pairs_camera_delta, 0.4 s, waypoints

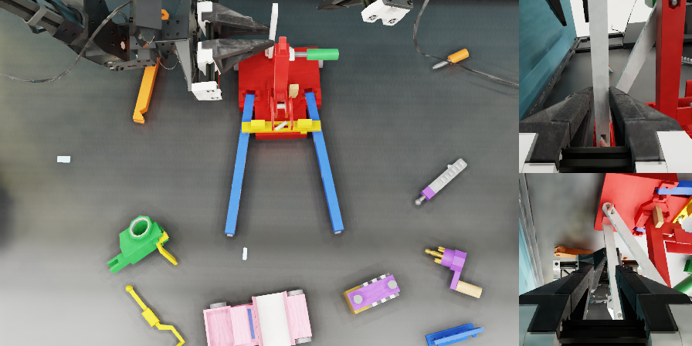R 82 -213 716, -52 34 79, 21 94 -27, 19. L 7 -176 764, 99 -4 -10, 2 99 -17, 12. Camera 780, -1 -27 -96

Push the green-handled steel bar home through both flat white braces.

R: rotation rx=+0.1 ry=+0.0 rz=+0.0 grip=+1 | L: position x=-4 y=+9 z=-2 rotation rx=+8.7 ry=+0.3 rz=-0.4 grip=-12
